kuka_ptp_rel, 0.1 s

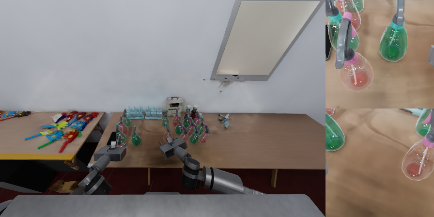R joints 118 -103 17 71 -21 -55 -121, 467 -23 251, 72 38 -58, 46 -89 0, 78. L joints -71 -90 144 -118 57 67 -50, 438 289 259, 82 -1 -57, -1 -100 0, 78. Torso joints 85. Base. Camera 78 0 895, 75 0 -66, 0 -100 0

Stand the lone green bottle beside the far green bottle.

R: GRIP(76.9)
SET_base({forward 5.0, left -1.2, turn_left 0.02})
